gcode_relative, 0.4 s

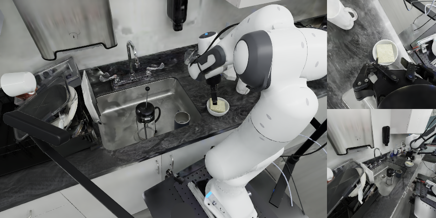R 361 -211 107, -17 -18 -97, -78 63 2, 81. Camera -167 375 863, 58 -32 -75, -48 -88 0

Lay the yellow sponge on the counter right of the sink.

G91 G1 X-2.9 Y-4.0 Z-13.6 A-0.2 B0.3 C0.6 S80.2
